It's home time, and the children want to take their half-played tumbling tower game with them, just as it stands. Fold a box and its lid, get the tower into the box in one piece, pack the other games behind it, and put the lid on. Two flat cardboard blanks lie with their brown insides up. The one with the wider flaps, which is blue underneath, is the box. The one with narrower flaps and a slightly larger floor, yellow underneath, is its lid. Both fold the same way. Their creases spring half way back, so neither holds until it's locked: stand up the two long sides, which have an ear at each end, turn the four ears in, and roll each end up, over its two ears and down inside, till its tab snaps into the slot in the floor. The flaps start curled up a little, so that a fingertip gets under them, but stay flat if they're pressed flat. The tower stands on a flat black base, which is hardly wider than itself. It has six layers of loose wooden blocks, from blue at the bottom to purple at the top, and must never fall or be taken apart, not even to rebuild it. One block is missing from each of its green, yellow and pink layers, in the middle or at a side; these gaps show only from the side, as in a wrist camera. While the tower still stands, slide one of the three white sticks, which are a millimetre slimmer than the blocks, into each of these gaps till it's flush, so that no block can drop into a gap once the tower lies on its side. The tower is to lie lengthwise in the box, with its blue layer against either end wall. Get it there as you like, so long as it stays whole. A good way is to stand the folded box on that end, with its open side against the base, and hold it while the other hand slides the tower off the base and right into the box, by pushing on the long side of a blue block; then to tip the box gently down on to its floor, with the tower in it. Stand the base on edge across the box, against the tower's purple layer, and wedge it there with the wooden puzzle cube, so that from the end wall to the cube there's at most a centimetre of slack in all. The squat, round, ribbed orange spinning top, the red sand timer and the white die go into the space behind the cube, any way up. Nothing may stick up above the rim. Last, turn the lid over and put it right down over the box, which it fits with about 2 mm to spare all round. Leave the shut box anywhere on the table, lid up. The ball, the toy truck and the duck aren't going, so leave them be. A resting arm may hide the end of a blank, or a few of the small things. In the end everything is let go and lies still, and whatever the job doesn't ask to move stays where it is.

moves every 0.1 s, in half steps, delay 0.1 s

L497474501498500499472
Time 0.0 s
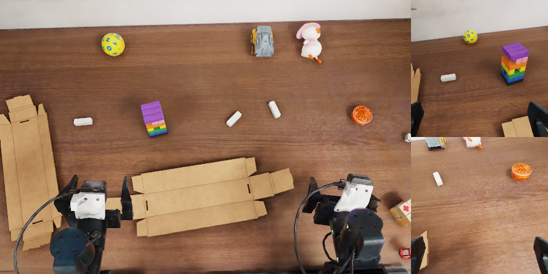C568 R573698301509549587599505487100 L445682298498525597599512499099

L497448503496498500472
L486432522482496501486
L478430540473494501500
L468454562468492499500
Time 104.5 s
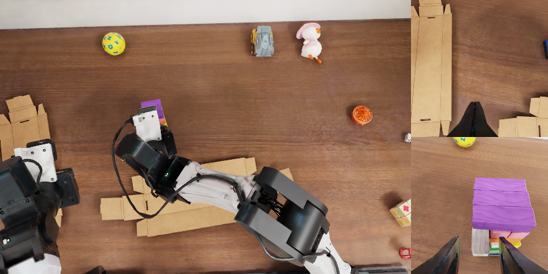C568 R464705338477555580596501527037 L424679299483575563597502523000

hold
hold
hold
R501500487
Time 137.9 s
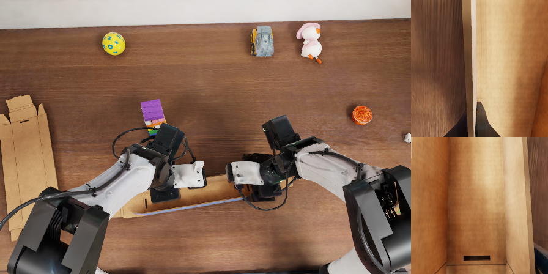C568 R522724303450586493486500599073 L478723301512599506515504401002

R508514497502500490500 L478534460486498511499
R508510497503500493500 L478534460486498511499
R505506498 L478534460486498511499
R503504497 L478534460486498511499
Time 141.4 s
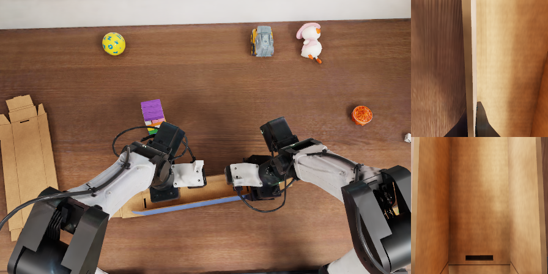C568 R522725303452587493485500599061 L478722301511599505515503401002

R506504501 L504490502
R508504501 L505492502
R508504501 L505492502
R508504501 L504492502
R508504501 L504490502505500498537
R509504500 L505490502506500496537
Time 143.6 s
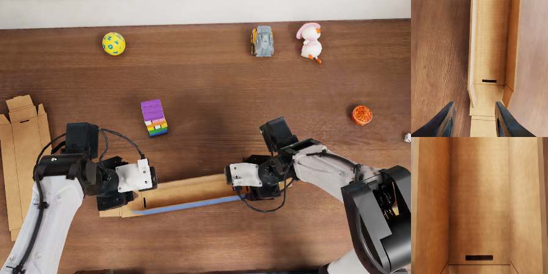C568 R521725303452588493485500599061 L458700295538591513519506402038

R509504500 L498522475496508481500
R509504500 L502526477494506484500
R509504500 L503530479493504486500
R509504500 L501534478490502487500
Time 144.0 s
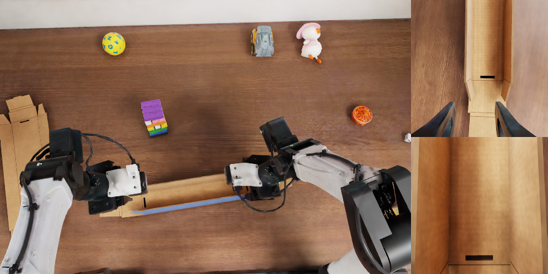C568 R521725303452588493485500599061 L456700294543589514516507402038

R509504500 L500534480490502487500
R509504500 L500536480490502487500
R509504500 L504534480490500489500
R509504500 L508530482489500491500
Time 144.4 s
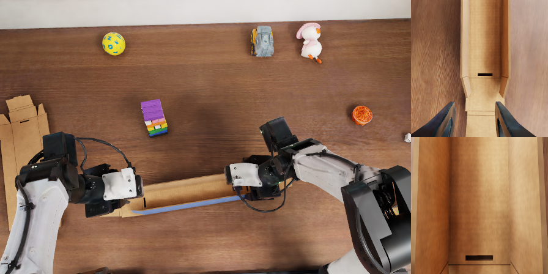C568 R521725303452588493485500599061 L454702292546588513515507401038

R509504500 L509526484489500491500
R509504500 L508526486489498491500
R509504500 L508526486489498491500
R509504500 L506524485488498492500
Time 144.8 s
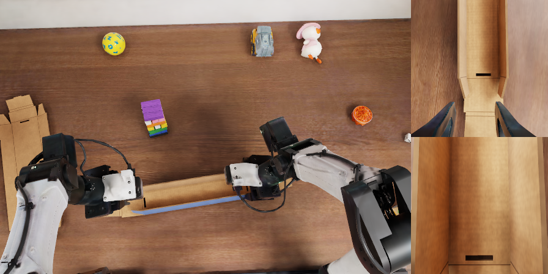C568 R521725303452588493485500599061 L455703292547588512514506401038

R509504500 L504518491492498494500
R509504500 L503510497
R509504500 L503506499
R509504500
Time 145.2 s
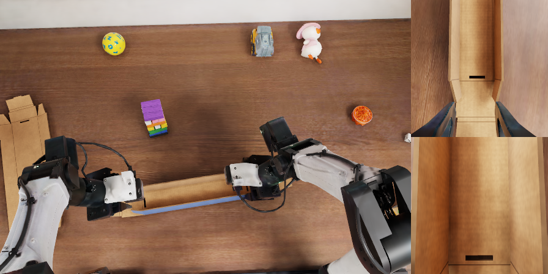C568 R521725303452588493485500599061 L455705290549587509515502401038

R509504500
R509504500
R509504500
R509504500 L498504499500500500540
R509504500 L499508497500500500540
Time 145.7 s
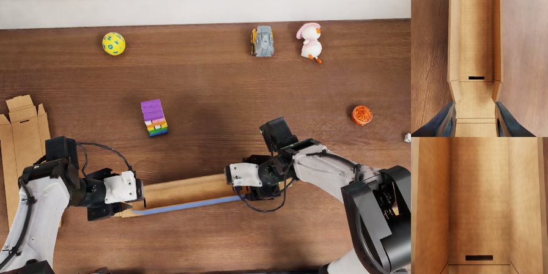C568 R521725303452588493485500599061 L455705290549586509515502401048

R509504500 L499506497500500500527
R509504500 L498502499500500500509
R509504500
R509504500
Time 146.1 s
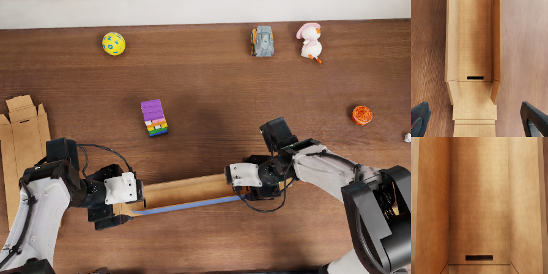C568 R521725303452588493485500599061 L455706290550586509516501401086

R509504500 L501514503
R509504500 L505528504
R509504500 L505526498
R509504500 L507524494
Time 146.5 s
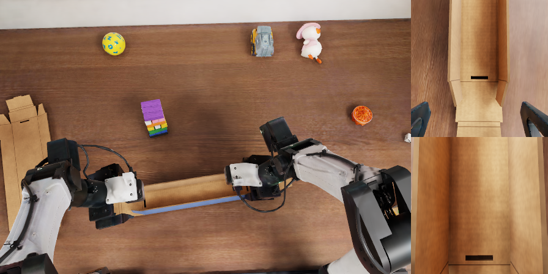C568 R521725303452588493485500599061 L455709291549586510516503401086

R509504500 L507524499
R509504500 L508526497
R509504500 L509522495
R509504500 L511518496
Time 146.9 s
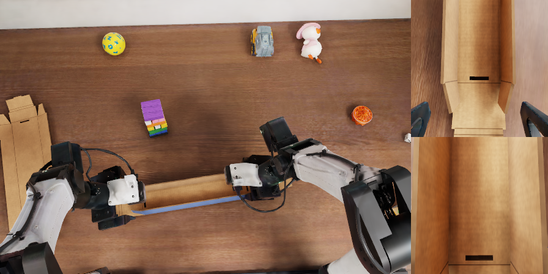C568 R521725303452588493485500599061 L455713291549586511516503401086

R509504500 L510516498
R509504500 L508516497
R509504500 L508516497
R509504500 L508512497
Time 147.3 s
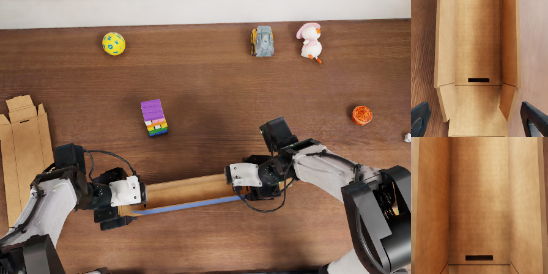C568 R521725303452588493485500599061 L456717291549586511516503401086

R509504500 L508506497
R509504500 L506502496
R509504500 L506500496
R509504500 L505500498
R509504500 L505500498
R509504500 L505500498
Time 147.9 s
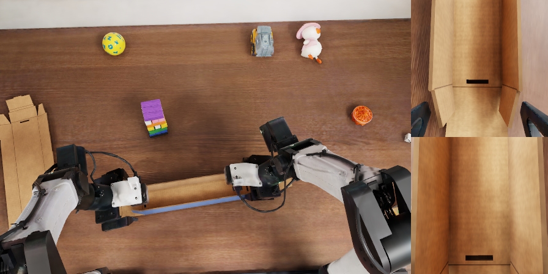C568 R521725303452588493485500599061 L456717291549586510516503401086

R509504500
R509504500
R509504500
R509504500
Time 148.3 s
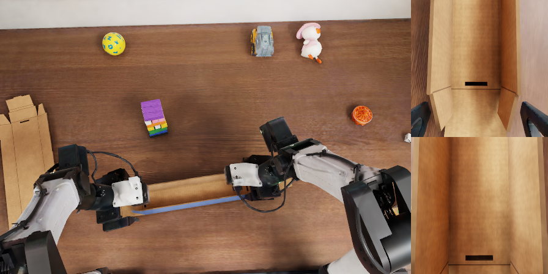C568 R521725303452588493485500599061 L457717291550586510516502401086

R509504500 L500500500500502500460
R509504500 L500500500500502500460
R509504500 L502500501500502500460
R509504500 L502500501500500500474
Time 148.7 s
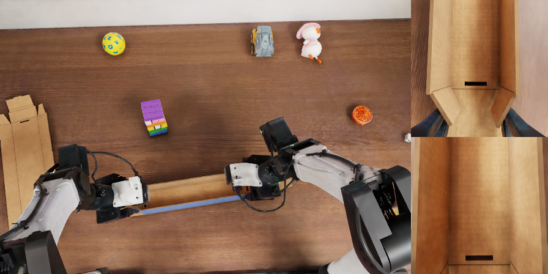C568 R522725303452588493486500599061 L457717291549586510516502401041

R509504500 L505500502500500500485
R507504499 L509498504
R507504499 L512498503
R507504499 L513498506
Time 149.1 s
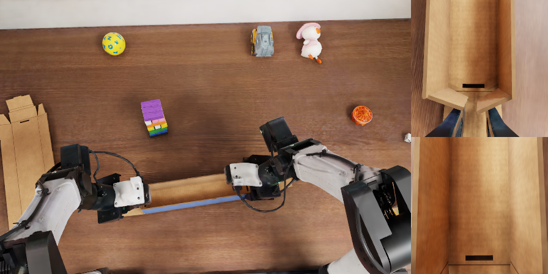C568 R522725303452588493486500599061 L458717291549586509515501401021

R507504499 L509498504
R507504499 L505498502
R507504499 L504498502
R507504499
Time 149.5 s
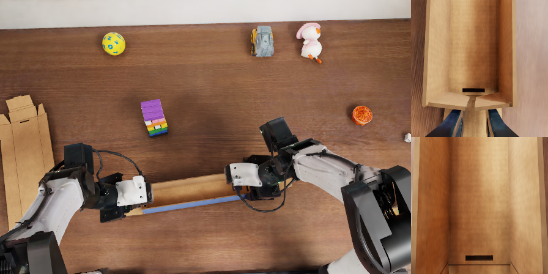C568 R522725303452588493486500599061 L458717291549587509516501401021

R507504499
R507504499
R507504499
R507504499
